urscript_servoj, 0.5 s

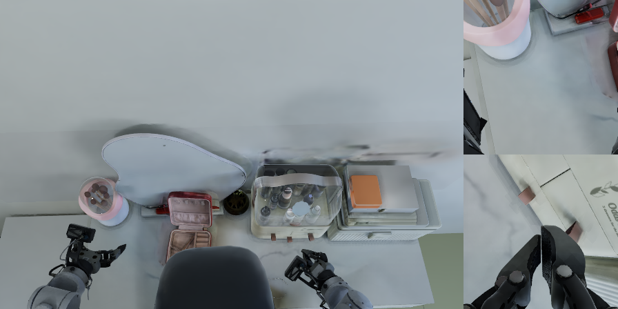R joints -132 -51 102 -127 -100 -18 10, 319 -275 97, 77 32 -55, 63 -54 57, 0. L joints 109 -81 -123 -133 51 -30 -61, 353 347 202, 78 -21 -59, -25 -97 1, 121. Camera 76 -31 1299, 45 -1 -89, -3 -100 0
servoj([-2.3004, -0.8895, 1.7791, -2.2079, -1.7528, -0.3103, 0.1696]) # right
rq_move(255) # right
servoj([1.8983, -1.4184, -2.1460, -2.3223, 0.8988, -0.5199, -1.0662]) # left
rq_move(0) # left

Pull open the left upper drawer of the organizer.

servoj([-2.2738, -1.1056, 1.6448, -2.2472, -1.6587, -0.1916, 0.2608]) # right
rq_move(232) # right
